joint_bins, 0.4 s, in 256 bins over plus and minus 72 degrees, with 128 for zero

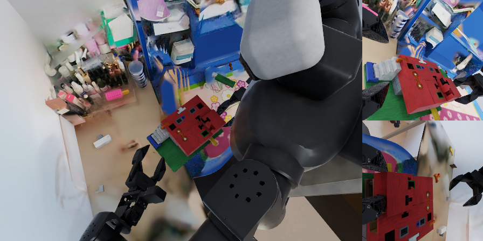R joints -51 -72 130 -125 -22 -15 -18, 133 -58 102, 30 81 -50, 94 -35 0, 41. L joints -65 76 -116 -89 -4 -52 5, 287 191 148, 19 -91 -38, -78 10 -62, 73. Camera 111 304 1000, 17 -30 -94, -86 -51 0

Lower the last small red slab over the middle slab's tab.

131 133 127 136 128 124 126 0 128 128 128 128 128 128 128 200
